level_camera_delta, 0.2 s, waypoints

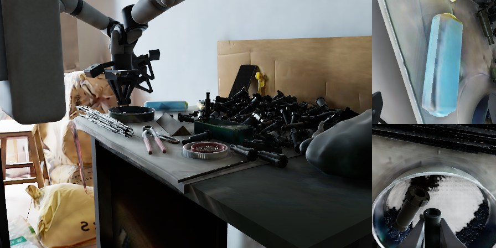R -184 148 1055, 0 100 0, -66 1 75, 12. L -127 122 1300, 64 67 -38, 15 -59 -79, 89. Camera 210, 0 20 98, 100 0 0

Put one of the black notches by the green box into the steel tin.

R491506508501500500488 L500500500
